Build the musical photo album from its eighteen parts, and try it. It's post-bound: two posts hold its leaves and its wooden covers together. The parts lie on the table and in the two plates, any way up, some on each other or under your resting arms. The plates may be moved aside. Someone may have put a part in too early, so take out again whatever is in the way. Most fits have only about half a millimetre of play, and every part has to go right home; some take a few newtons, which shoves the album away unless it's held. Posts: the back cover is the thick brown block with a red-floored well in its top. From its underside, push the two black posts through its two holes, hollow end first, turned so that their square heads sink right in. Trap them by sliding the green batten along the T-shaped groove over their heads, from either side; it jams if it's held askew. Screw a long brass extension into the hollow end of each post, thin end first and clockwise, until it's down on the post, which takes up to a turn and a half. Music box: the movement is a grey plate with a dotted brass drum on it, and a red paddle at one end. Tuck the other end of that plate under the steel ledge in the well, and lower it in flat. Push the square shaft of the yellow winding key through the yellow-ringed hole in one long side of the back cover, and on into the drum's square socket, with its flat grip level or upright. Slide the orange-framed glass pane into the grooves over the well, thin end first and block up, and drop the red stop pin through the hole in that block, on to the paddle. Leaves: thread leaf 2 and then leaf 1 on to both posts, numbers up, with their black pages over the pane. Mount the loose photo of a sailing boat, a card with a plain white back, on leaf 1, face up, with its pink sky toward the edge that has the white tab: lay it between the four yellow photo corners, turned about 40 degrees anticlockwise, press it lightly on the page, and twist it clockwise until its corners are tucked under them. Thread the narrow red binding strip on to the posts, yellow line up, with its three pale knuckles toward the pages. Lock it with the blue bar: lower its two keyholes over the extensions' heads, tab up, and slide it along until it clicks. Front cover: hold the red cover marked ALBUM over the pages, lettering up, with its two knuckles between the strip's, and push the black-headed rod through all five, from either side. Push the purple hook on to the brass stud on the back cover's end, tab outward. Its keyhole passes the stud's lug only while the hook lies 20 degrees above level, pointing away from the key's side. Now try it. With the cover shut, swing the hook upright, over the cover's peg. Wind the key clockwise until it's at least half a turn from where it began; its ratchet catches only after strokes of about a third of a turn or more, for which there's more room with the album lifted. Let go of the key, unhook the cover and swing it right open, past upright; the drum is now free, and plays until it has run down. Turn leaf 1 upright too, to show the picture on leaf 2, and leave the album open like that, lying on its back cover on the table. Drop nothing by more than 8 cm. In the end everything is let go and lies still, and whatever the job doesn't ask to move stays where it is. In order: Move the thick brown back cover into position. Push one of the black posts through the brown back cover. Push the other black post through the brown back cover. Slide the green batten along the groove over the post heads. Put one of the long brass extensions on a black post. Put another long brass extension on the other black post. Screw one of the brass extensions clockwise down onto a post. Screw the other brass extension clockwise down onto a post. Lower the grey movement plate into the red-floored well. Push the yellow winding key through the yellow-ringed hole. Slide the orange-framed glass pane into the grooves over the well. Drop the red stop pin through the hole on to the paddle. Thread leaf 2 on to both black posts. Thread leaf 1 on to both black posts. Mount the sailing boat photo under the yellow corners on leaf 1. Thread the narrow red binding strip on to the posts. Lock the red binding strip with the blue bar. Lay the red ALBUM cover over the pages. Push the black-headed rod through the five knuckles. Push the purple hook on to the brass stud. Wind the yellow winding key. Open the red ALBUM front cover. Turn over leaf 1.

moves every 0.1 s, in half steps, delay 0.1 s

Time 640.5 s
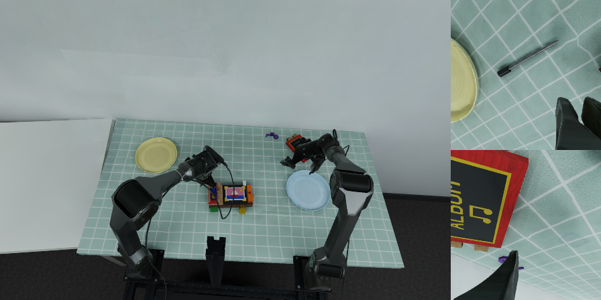C558 R578745393461587531436499423099 L481735362483596523571529435017

R581500549504532500500 L492498539494530502500
R585500547504532500500 L487502541490536503500
R583500543504530500500 L483504543488542505500
R570500534504526500500 L479506545488548503504
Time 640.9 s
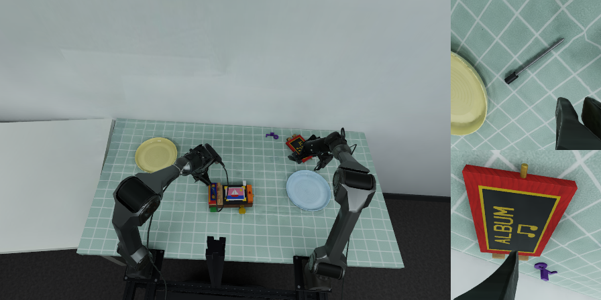C558 R589746399465586537426499433099 L478737365483597518559525424017

R558498528504522500500 L477508546488550501500
R543498521502516500500 L477510546488550499500
R533498518502512498500 L475510546488548499500
R527498514502510498500 L475512544488550497500
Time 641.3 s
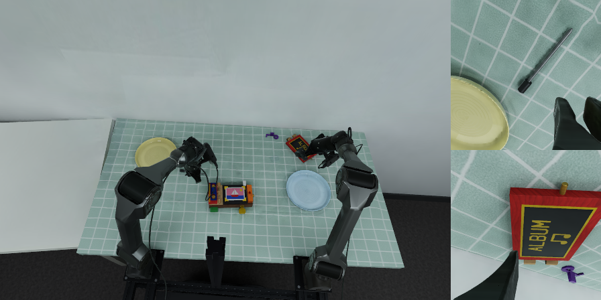C558 R596746403469586540420499440099 L472740369484598511537516409020

R521498511502508500500 L473512544490550497500
R519496511502508500500 L473512542492548495500
R517496509502506500500 L474510540494542494500
R515496509502506500500 L482506535498534494500
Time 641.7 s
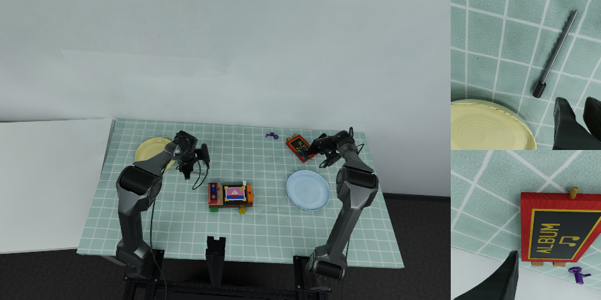C558 R598746404470586541418499442099 L467744373488599503513505401020

R510496507 L486504533500528494500
R510496505 L490502531502524494500
R508496505 L490502529504520494500
R508496505 L494498524506514496500
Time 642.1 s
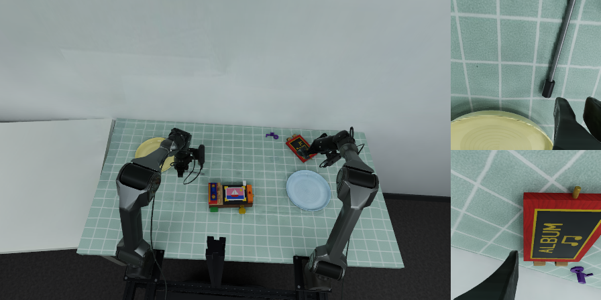C558 R599746404470586541418499443099 L464746375490600500498499400020

R508496505 L496498526506512496500
R508496505 L496498526506512496500
R508498505 L496498526506512496500
R508498505 L496498526506510496500
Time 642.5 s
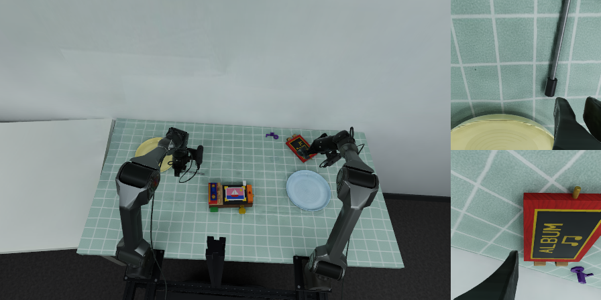C558 R599746404470586541418499443099 L462747375492600498491497400020

R506498506 L498496526508508498500
R506498506 L499494524508506498500
R504498506 L501494522508504498500
R504498506 L501492524508504498500
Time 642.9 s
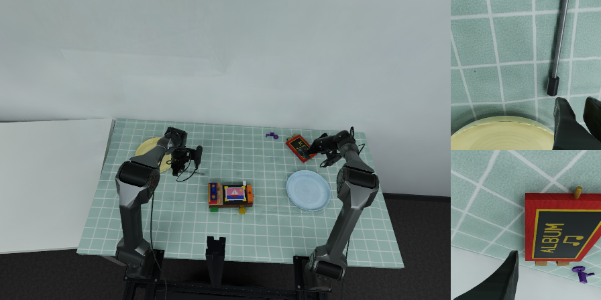C558 R599746404470586542418499443099 L461748376492600497487496401020

R504498504 L501492522508502498500
R504498502 L501492522508502498500
R504500502 L501492522508502498500
L501492522508502498500
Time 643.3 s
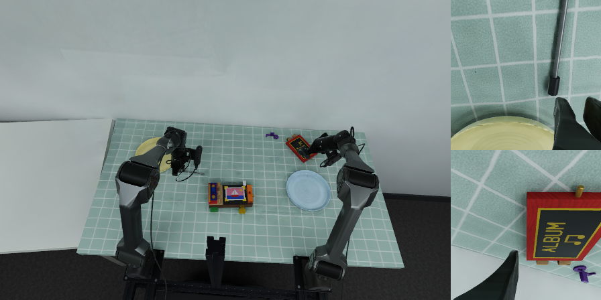C558 R599746404470586542417499444099 L461748376493600497486496401020

L501492522508500498500
L503492522508500500500
L503494520508500500500
L503494520510500499500
